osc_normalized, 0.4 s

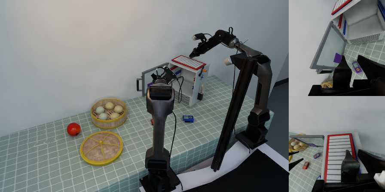R 497 -235 309, 64 29 -71, 32 -94 -10, 31. L 419 34 215, 72 -48 -51, -70 -42 -58, 44. Camera -441 580 841, 73 -37 -58, -45 -89 0

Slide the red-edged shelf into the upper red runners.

[0.000, 0.000, 0.000, 0.000, 0.000, 0.000, 0.35, 0.199, -0.006, 0.283, 0.144, -0.424, -0.008, 0.18]
